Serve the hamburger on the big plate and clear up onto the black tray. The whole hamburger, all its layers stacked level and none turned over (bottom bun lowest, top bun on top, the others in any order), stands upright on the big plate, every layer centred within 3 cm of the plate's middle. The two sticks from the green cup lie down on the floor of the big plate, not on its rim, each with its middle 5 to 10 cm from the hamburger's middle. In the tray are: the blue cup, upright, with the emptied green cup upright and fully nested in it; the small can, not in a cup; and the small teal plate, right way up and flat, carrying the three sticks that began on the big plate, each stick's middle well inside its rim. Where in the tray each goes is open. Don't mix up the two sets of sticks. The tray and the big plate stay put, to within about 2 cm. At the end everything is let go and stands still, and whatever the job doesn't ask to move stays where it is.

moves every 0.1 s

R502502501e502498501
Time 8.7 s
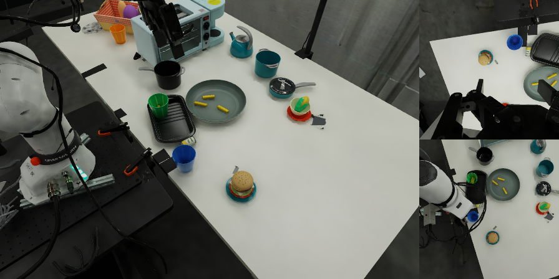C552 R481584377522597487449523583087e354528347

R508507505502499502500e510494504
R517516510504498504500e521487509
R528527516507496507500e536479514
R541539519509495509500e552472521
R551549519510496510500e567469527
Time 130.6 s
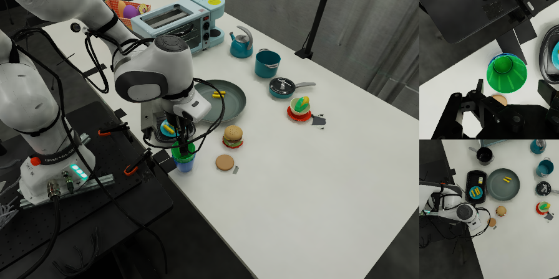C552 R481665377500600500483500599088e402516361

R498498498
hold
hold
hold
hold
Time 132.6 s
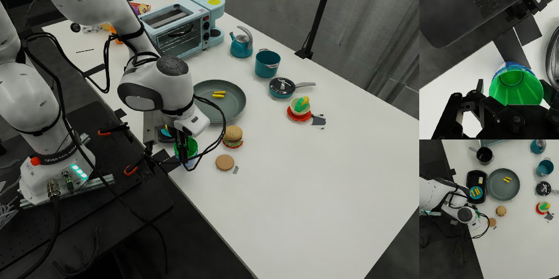C552 R480678378499600503487497599088e416519374

R498518495495497500500
R504510494497498499500
R507505496498499498500
R508504497499499498500
R507503498499499498460
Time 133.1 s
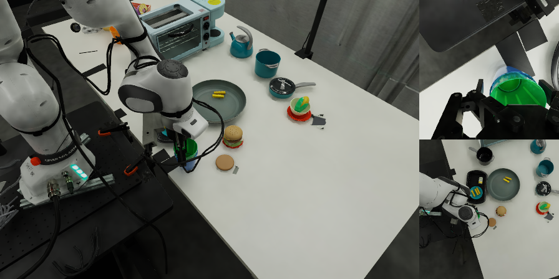C552 R479681378499600501485499599086e419520377

R505503498499499499460
R503503498499499499460
R501502499499499500460
R499503498499500501460
R499503498499500501460
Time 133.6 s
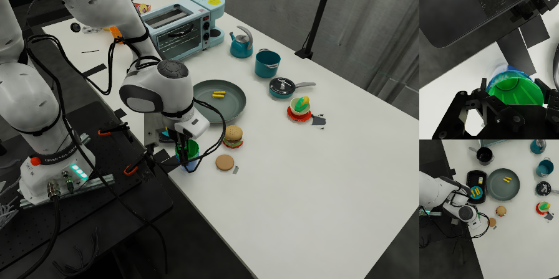C552 R481681378500600500485500599078e420520378

R499503498
R499503498
R499503498
R499503498
R497492499
R496482499
R497474511500497501490
R496468528502494501490
R494465543504491501490
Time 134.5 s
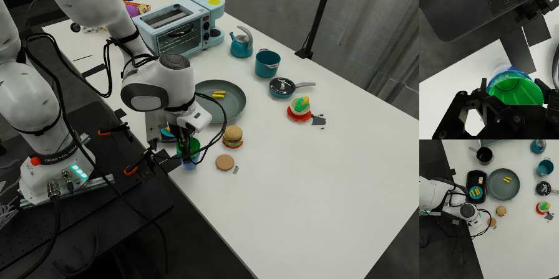C552 R482677379500600497478503598077e416519374

R493466550504490501490
R490470551503489501490
R487474550502488502490
R482481549501488502490
R478485548501488502490
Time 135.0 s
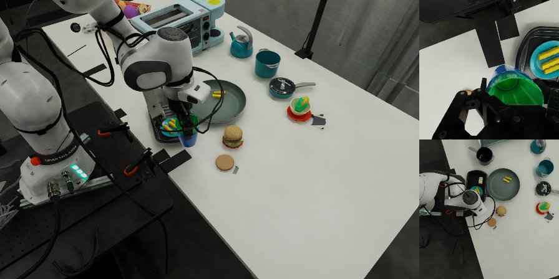C552 R481670395501600499464501593077e410517370

R475489547500487501490
R474491545500487501490
R471492544500487501490
R469493542500487502490
R467493541500487502490
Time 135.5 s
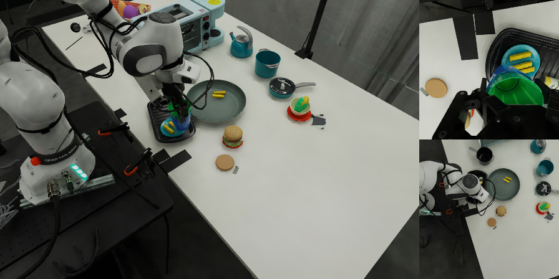C552 R473669414501600500445501584077e408517373

R466493539500487502490
R465494539500488502490
R464494538500488502490
R464495539500488502490
R465496539500487502490
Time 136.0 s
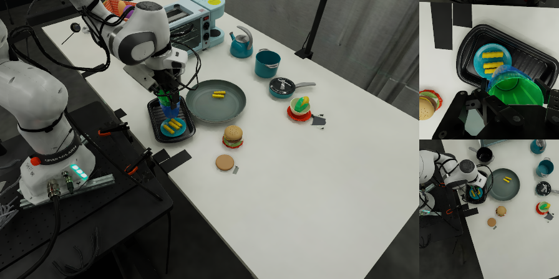C552 R462669429501600500430501572077e406517377

R468500540500487502490
R473502539500487501490
R483503528499491501490
R489509522499493501490
R493514517500494501490
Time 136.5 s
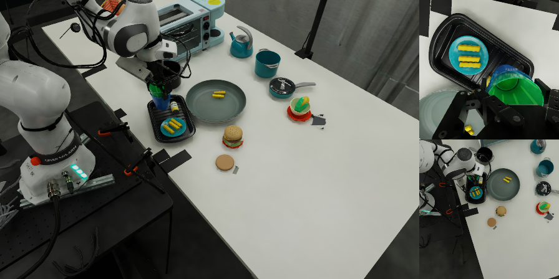C552 R453671440499600500421500562077e406518383

R494515514500495500490
R496516511500497500490
R498514508
R499512506
R500509504
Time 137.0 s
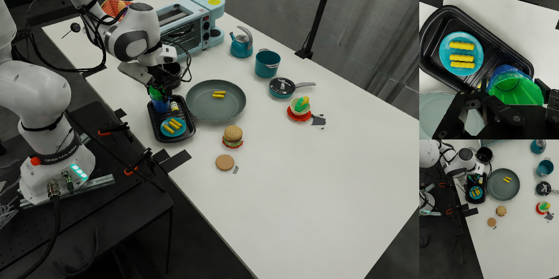C552 R452677442499600499419500559077e408520391

R500506504
R501504505
R501504506
R502504506
R502502505
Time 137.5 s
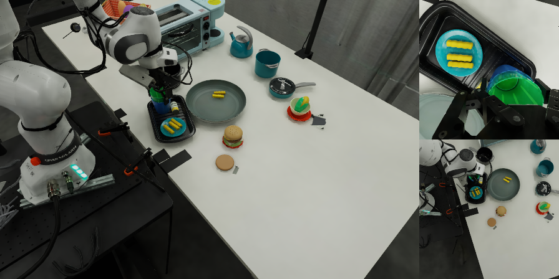C552 R452680443499600499419500559077e409522395

R501502503
R500502502
R500502501
R500502501
R500502501
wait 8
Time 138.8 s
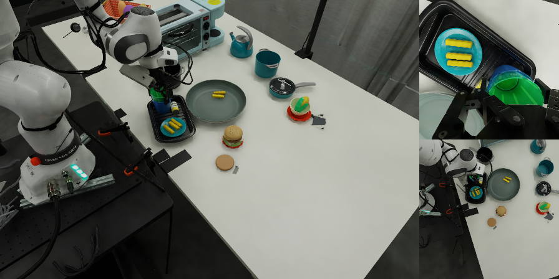C552 R453680444499600500419499559077e409522395

R500502501500499500514
R500502501500499500510
R500502501500500499510
R500501501500500499505
hold
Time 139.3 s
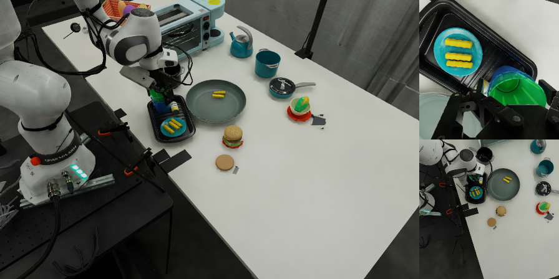C552 R452682443500600499419500558087e409522397

R500496501
R500495502
R499496501
R499496500
R498496499
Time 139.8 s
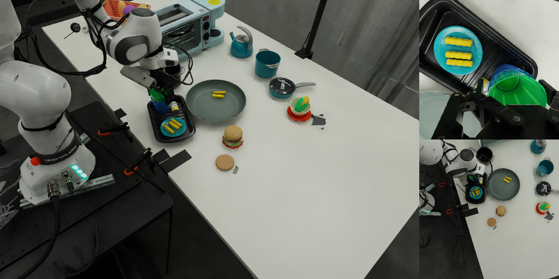C552 R453681444500600500419500559087e409522396

R498497499
R497487498
R496478495
R501467491499501501500
R505460486499503502500
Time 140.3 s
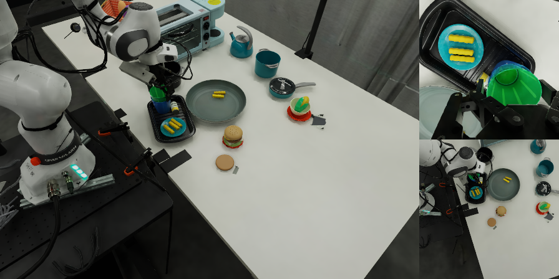C552 R454676445501600500419501559087e408520391

R514462477500506502495
R520468470500508502495
R525478463500509502500
R527486460499509502500
R529495459499509502500
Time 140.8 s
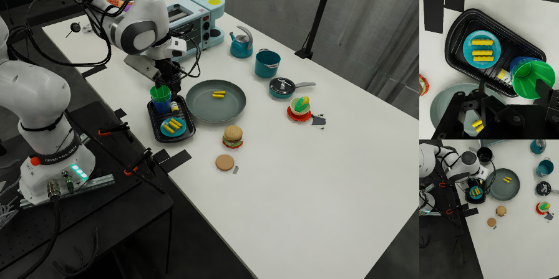C552 R463666436501600501426500567082e407517378

R529500459499508502500
R529506460499507502500
R530510460498507502500
R531513461498507502500
R533516463499508501500
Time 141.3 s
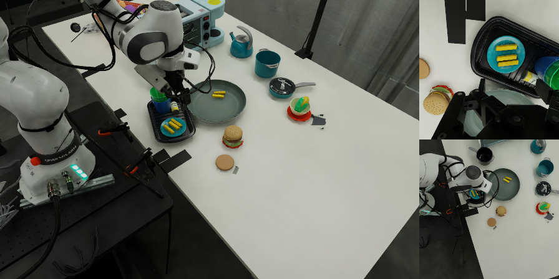C552 R473667423500600501434500575082e408517376

R536517465499508501500
R539518465499507500500
R541519465498507500500
R542519464498507500500
R542519464498507500500
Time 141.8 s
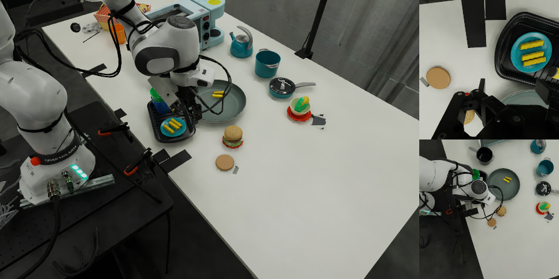C552 R485671410499600501444498583082e414519381

R542519464498507499500
R542519463498507499500
R542520463498507500500
R541520464498507500500
R540521466499507500500
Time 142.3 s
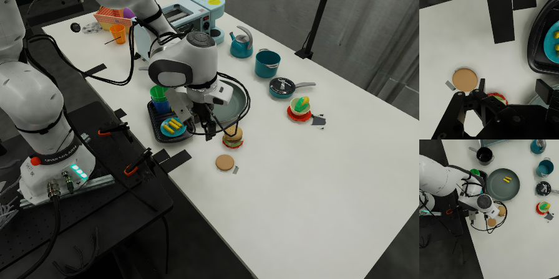C552 R498675397500600501454500589082e422523387

R539521467499507501500
R536521470499506501500
R528518478499504501500
R523517482500504502500
R519516486500503502500
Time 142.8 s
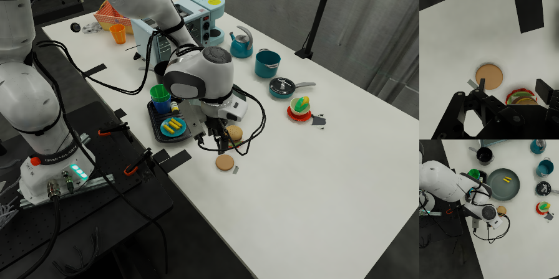C552 R508679387502600499463502593082e430528390

R518514488501502502500
R516513489501502502500
R513512490501501503500
R509511494501500503500
R508510495501500503500
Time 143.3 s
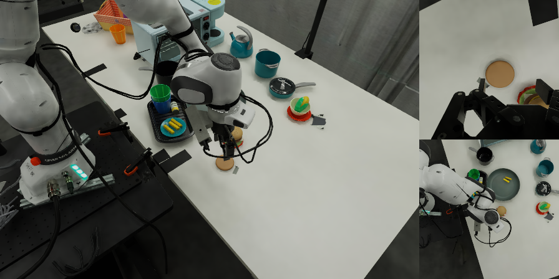C552 R513681383501600498466502594082e434530391

R508510496
R508510495502501502500
R509510494
R507510495
R505509497
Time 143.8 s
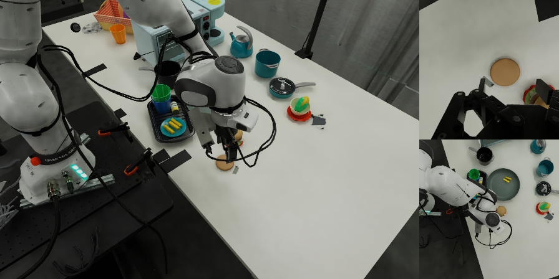C552 R515682381502600498468502595082e436532391

R503509499
R502508500502499502500
R502508501502499502500
R502507500
R502505499
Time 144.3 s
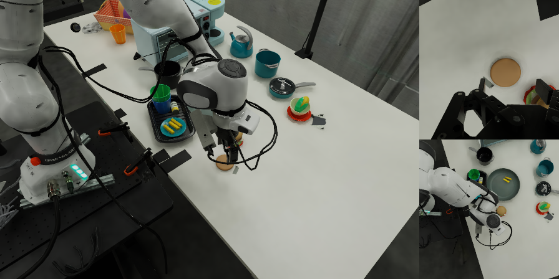C552 R515683381500600500468500595082e437533391

R501503499
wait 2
R499498501
R499498501
R499498501
R499498501
R499498501
R499498501
R499498501
R499498501
R500506501
R501513501
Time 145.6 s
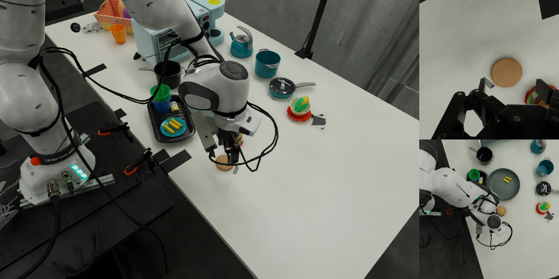C552 R516685381500600500468500595082e439534391

R501522500
R502530497
R504532494
R506532493
R505529493497499499500
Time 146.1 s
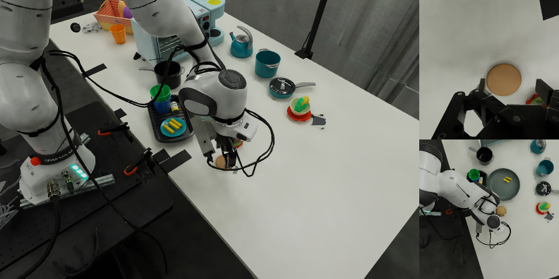C552 R514692382498600502468498595082e443537392

R505525494498499498500
R505518495
R506513495
R506508494
R506506494
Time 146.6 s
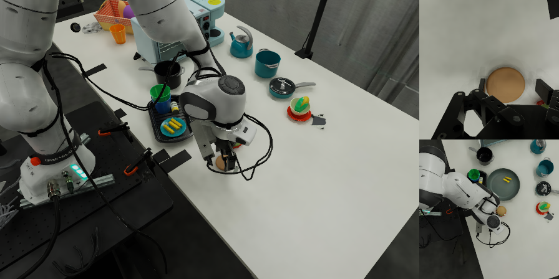C552 R514696382498600501468498595082e445540393

R506506495
R505506495
R504506496498500499460
R503505497498500500460
R502503498499500500460
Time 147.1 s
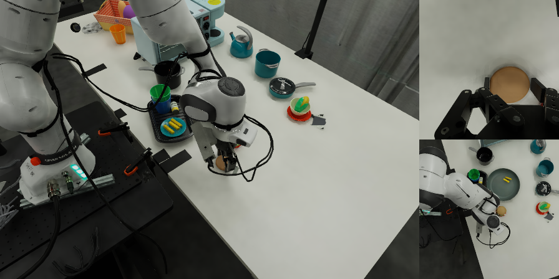C552 R515697381499600500467500595067e446541393

R501501499499500500460
R500501499499500500460
R499501499499500500460
R499501499499500500460
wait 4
R498490499
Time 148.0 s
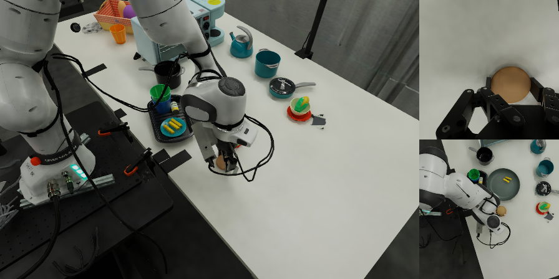C552 R515697381500600500467500594064e446541393

R496480500
R497467507
R496456516
R492448525
R487445530504501502490
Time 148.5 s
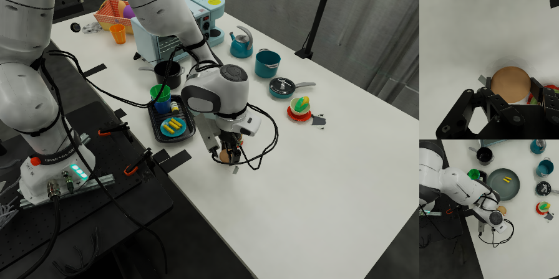C552 R518690382502600496466504594064e442538395

R483449534504501503490
R480455537504502503490
R479468541503502503490
R478479544503502503490
R479487545502501503490
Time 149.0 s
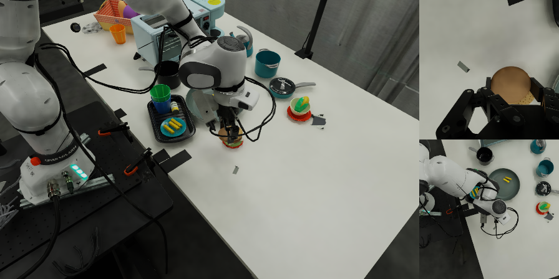C552 R517678399502600498467503594064e433531395

R480491545502501503490
R482493546502501503490
R484493547502501503490
R487495547502501503490
R489497547501501503490
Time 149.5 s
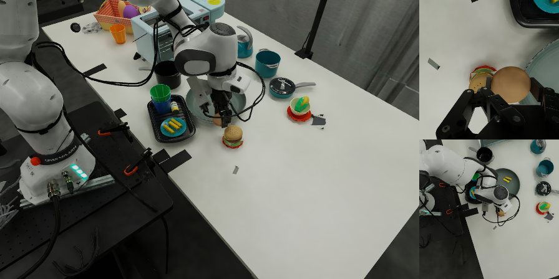C552 R512678415503600499467502594064e429531400

R490501547501501504490
R491505546500501504490
R492509545500501503490e500513522
R493512545500501503490
R493514545500502503490
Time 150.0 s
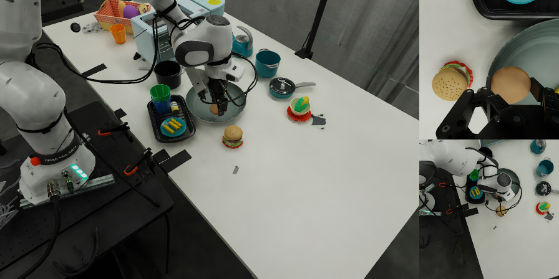C552 R510682433503600499466502594064e429535407

R493514542501502503490
R494510533501502504490
R495509527501502504490
R496507522502502503490
R495506519502502503490
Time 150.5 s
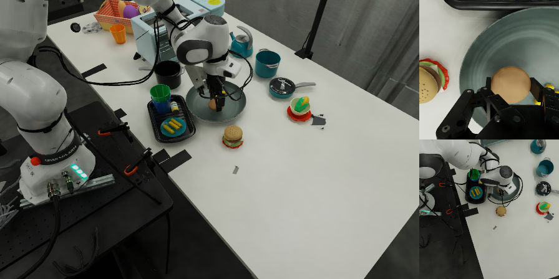C552 R508688444502600498466503594064e429541414

R495505518502502503490
R495503515502502503490
R497502513502502503490
R498502510502502503490
R499503509502502503490
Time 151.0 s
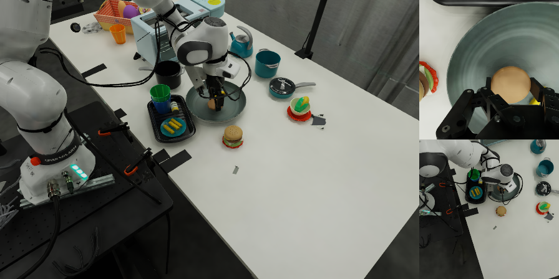C552 R507691447502600498466502594064e430544417

R499503508502502503490
R499503508502502502490
R499500507502502502490
R499498506502502502490
R500496506502502502490
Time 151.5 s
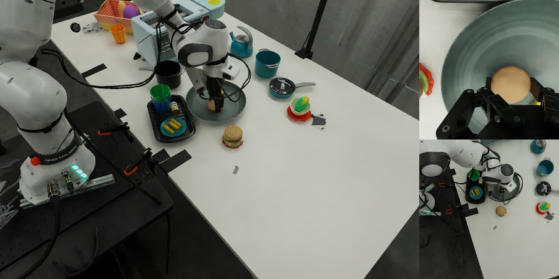C552 R508693448501600497466503594064e431546418

R499494505503502502490
R499494505503502502490
R499494505503502502490
R499494504502502502490
R498494502
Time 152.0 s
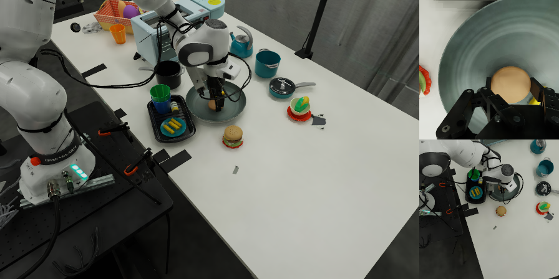C552 R508693449501600499467502594064e431546418

R497495501
R496496500
R496496500
R497497500
R498499499
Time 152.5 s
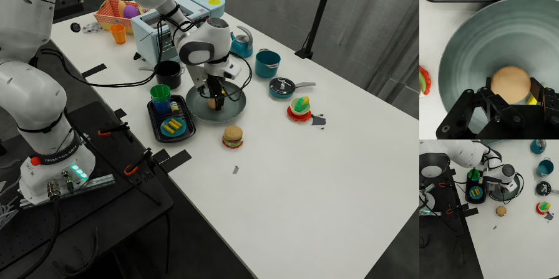C552 R508692450500600500468500595064e431545417

R498500499
R499501498
R499501498
R499501498
R499501498
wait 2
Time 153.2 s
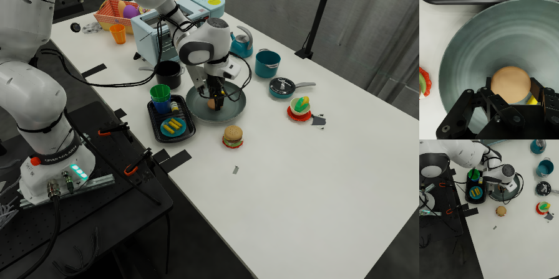C552 R507692450499600500468500595064e431545417

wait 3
R501503500
R501506501
R502509502
R503512502
R504512502
R505511501
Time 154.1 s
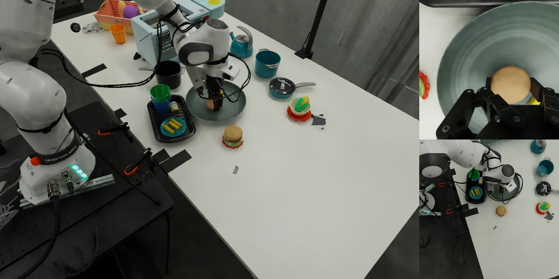C552 R506693449498600499468500595064e432545417

R506509502
R507507502
R507507503501500498514
R507507503501500498512
R506506502500499499512
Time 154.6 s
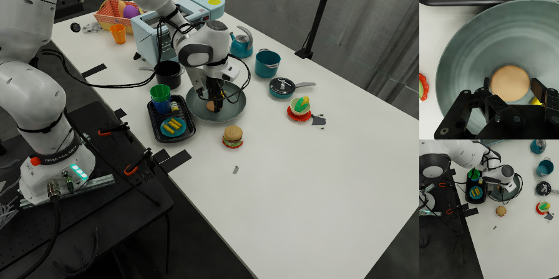C552 R506694449499600500468500595073e432546418

R505505502500499499506
R504503502
R503501502
hold
hold
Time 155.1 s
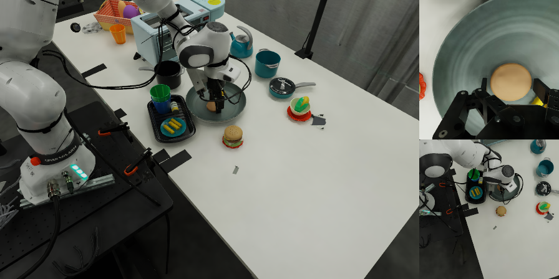C552 R508696450500600500468500595076e433547418

hold
hold
hold
R499490496500500501512
R498482493500500501512
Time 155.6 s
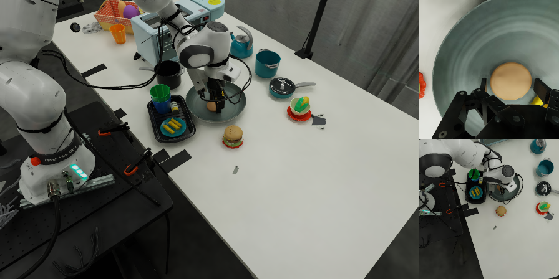C552 R508695450500600500468500595083e433547418

R503474485500499501509
R506467476
R506465466
R505464459499498502500
R503467456498497502500
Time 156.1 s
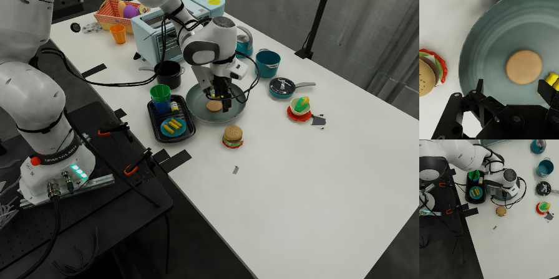C552 R514687443502600501467500594088e433543413

R501469455498497502500
R499471456498497503500
R499473456499497503500
R500478455499497503500
R501483454499498503500
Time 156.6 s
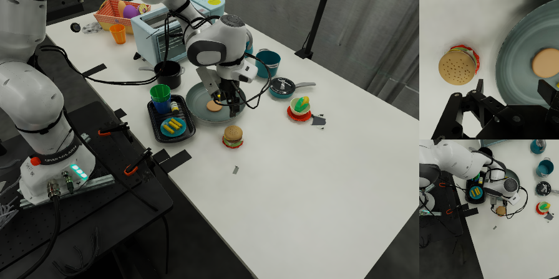C552 R519680430502600501465500593088e433537407

R501487453498498503500
R501490457498498502500
R498492466498498502500
R496493472499498502500
R495493476499498502500
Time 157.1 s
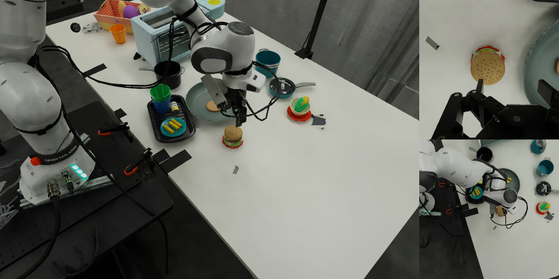C552 R523678417501600501463500593088e435536402

R495493478499498502500
R495493480499498502500
R494493482
R493493486
R492493488
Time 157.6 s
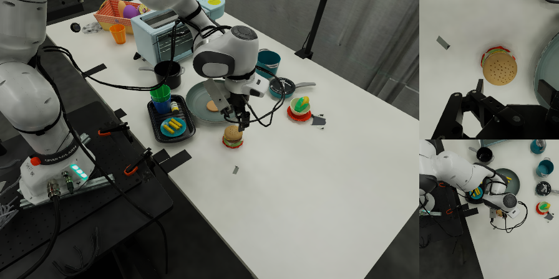C552 R525678411501600501462500592088e436536400

R492493488
R493492487
R493492486
R492493488
R491493491
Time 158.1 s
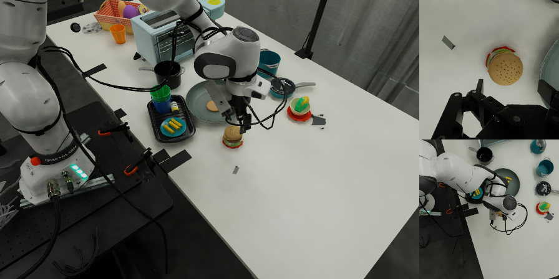C552 R526678408502600500462500592088e437536399

R490493493
R490493495
R490493495
R491494495
R493495497
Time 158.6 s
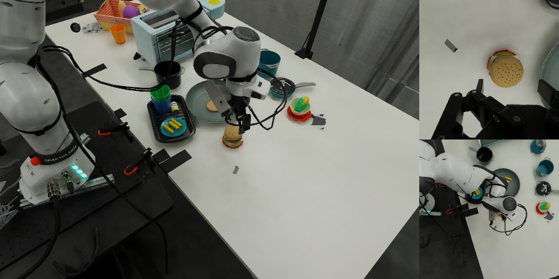C552 R525677407500600500461500592088e436535398

R495497499
R497499500
hold
R501502501
R502502501
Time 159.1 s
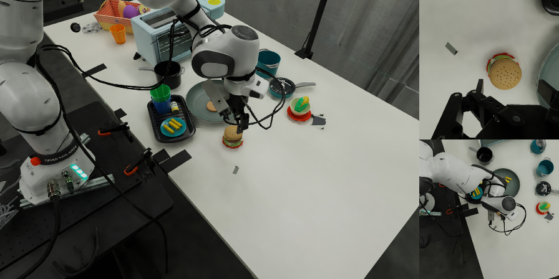C552 R523675407499600500461500592088e435534398

R502502500
R503502500
R503502500
R503502500
R503502500
